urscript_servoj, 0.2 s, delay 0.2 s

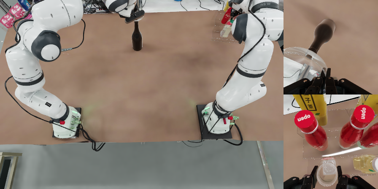R joints 15 24 -36 -109 29 147 -23, 676 -736 217, 33 -8 -94, -23 -97 0, 42. L joints -30 23 -20 -84 30 116 94, 574 64 351, 38 8 -92, -46 88 -11, 5. Camera -304 -4 1158, 37 -1 -93, -3 -100 -1
servoj([0.2681, 0.4185, -0.6197, -1.9031, 0.5057, 2.5690, -0.4081]) # right
rq_move(138) # right
servoj([-0.5216, 0.4042, -0.3414, -1.4732, 0.5274, 2.0299, 1.6461]) # left
rq_move(242) # left

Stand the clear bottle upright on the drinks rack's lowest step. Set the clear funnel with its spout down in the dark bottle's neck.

rq_move(251) # right
servoj([-0.5239, 0.4133, -0.3403, -1.4670, 0.5310, 2.0253, 1.6448]) # left
rq_move(255) # left
